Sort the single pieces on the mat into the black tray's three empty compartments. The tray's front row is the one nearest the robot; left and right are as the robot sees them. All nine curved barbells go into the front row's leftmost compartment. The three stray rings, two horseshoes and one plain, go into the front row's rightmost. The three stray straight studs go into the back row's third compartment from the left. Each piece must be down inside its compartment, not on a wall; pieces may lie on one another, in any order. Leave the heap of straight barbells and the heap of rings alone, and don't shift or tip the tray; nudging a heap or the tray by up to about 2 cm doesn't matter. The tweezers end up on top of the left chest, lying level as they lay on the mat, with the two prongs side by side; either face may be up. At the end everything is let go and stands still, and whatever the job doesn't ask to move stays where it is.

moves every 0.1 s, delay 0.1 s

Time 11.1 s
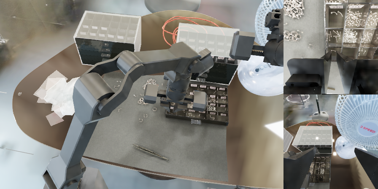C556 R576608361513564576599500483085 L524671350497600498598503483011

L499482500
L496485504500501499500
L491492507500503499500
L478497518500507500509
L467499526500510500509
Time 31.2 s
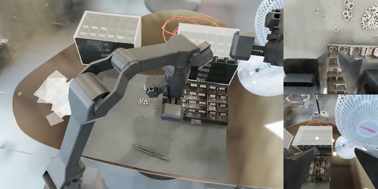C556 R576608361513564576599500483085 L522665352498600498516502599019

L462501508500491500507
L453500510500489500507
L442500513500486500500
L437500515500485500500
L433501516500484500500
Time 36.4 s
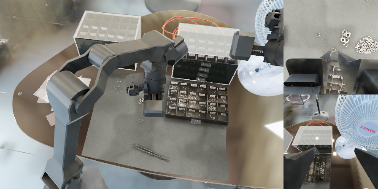C556 R576608361513564576599500483085 L510665354498600497506503600013

L534498494501507499500
L523499497500504499500
L516501498500503500500
L508506500
L504510501
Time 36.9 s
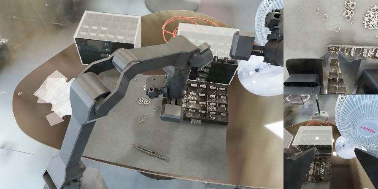C556 R576608361513564576599500483085 L523666351497600497516504599013

L502512501
L501510501
L500505501
hold
L501498502
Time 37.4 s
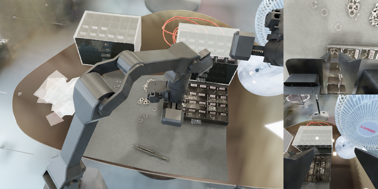C556 R576608361513564576599500483085 L523671351497600497517504599013

L501498502
L500498501
hold
hold
hold
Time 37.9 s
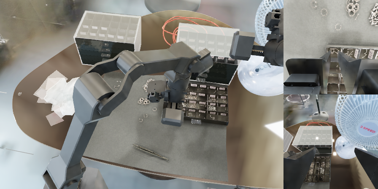C556 R576608361513564576599500483085 L523671351497600497517503599013

hold
L500500501500501499514
L500500501500501500507
L500498501
L500496500
L500490500
L500483500
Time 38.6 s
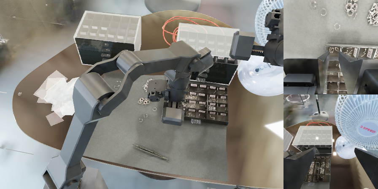C556 R576608361513564576599500483085 L524670351497600497517503599019

L497486502500502500500
L493493503500504500500
L483498509500512501500
L473499513501518501500
L461500519501527502495
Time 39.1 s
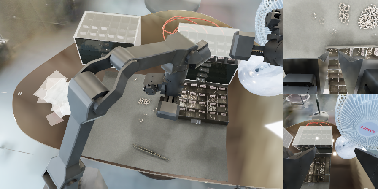C556 R576608361513564576599500483085 L519665353497600497527503596019

L453501523501532502495
L446501527501538502500
L442501528502540502500
L444504527502539502500
L447506526502537502500
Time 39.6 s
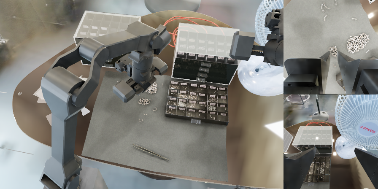C556 R576608361513564576599500483085 L495665366495600501577503564015

L460508519502528502500
L472508514502520501500
L487506506501509500500
L495502502500503500500
hold
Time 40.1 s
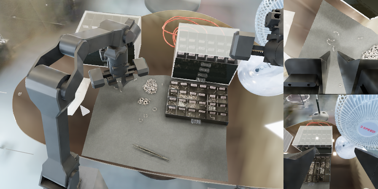C556 R576608361513564576599500483085 L481668374496600504594503533014

hold
hold
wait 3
L500503500
L500506500
L500511500
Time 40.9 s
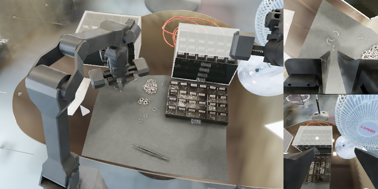C556 R576608361513564576599500483085 L481668374496600504594503533014

L500514500
L500514500
L500513500
L500509500
L500506500
